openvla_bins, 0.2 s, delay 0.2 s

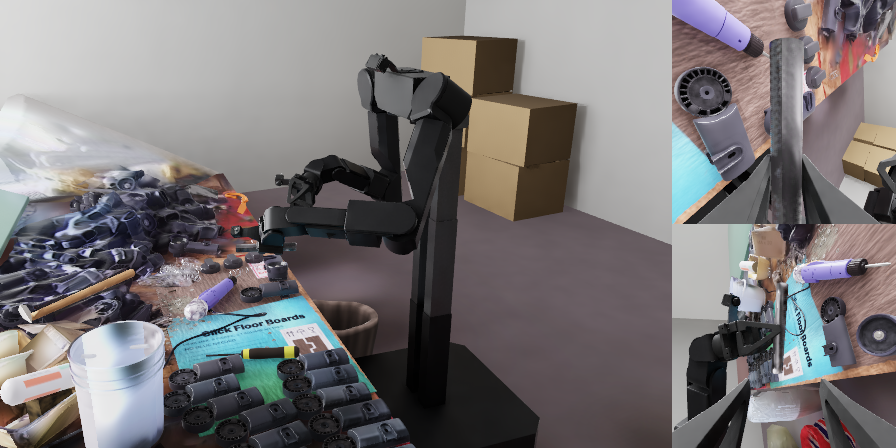R -132 -49 1801, -44 66 -61, 1 68 73, 55. L -190 63 1679, -23 39 89, 0 -91 40, 22. Base. Camera 796, 0 -94 -34

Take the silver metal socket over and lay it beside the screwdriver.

129 130 132 130 130 126 143 128 141 112 112 126 126 0 128 128 128
